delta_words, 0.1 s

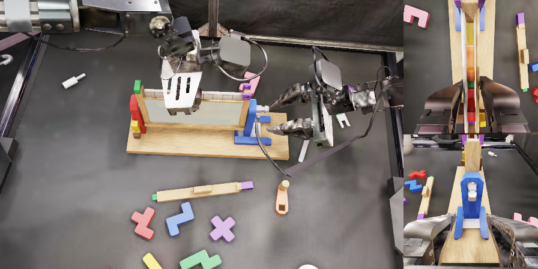R 134 619 328, -88 48 4, 5 0 100, 45. L -21 567 338, 16 99 -2, -6 -1 -100, 19. Camera 699, -1 90 43, 100 1 0

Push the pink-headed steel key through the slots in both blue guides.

R right 2 down 1 away 1 tipnear 3 cw 2 tipright 2 close 6 L left 4 down 10 tipleft 2 close 19
